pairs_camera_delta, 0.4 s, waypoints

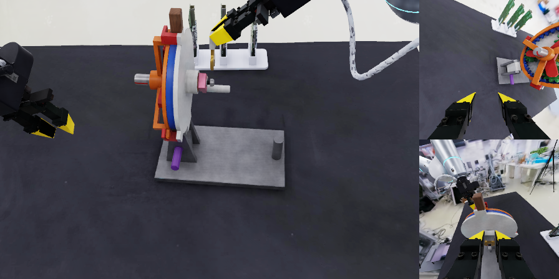R 18 -169 667, -76 44 48, 14 -62 77, 17. L -259 -17 712, 45 42 79, 89 -17 -42, 39. Camera 686, -3 -66 -75

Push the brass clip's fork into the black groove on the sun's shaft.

R: position x=-2 y=+4 z=+7 rotation rx=+0.6 ry=-1.1 rz=-0.8 grip=-17 | L: position x=+0 y=+0 z=+0 rotation rx=+0.0 ry=+0.1 rz=+0.0 grip=+1
